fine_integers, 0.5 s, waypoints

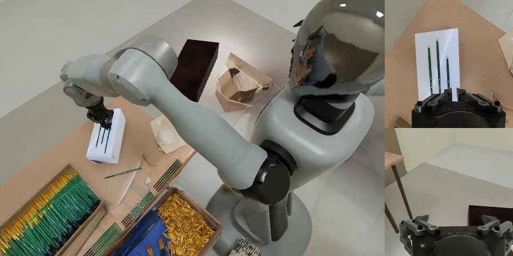R 304 -559 412, 71 40 -57, 50 -87 1, 101. L 554 318 335, 1 0 -100, -76 -65 0, 11. Camera -23 452 1163, 36 -37 -86, -72 -69 0
30390,-55913,41228,-25095,-6756,-13074,10100,55443,31790,33460,-28525,13151,-93,1073

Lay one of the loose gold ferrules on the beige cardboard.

30390,-55913,41228,-25095,-6756,-13074,10100,35572,32379,30607,-25859,17973,-42,1019
